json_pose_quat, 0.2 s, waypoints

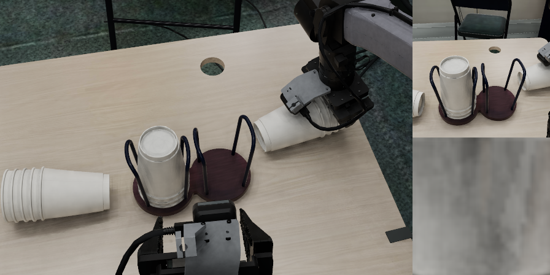R 437 -266 53, 5 -21 -98, 98 21 0, 87. L 156 38 262, 95 -10 -28, -10 -100 0, 94. Camera -94 82 819, 55 -11 -83, -19 -98 0
{"right": {"position": [0.437, -0.266, 0.053], "rotation": [0.083, 0.624, 0.774, -0.067], "gripper": 0.087}, "left": {"position": [0.156, 0.038, 0.262], "rotation": [0.031, 0.800, -0.039, 0.598], "gripper": 0.094}}

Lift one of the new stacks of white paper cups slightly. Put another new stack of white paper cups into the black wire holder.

{"right": {"position": [0.432, -0.265, 0.061], "rotation": [0.050, 0.622, 0.780, -0.049], "gripper": 0.084}, "left": {"rotation": [0.030, 0.800, -0.039, 0.598]}}
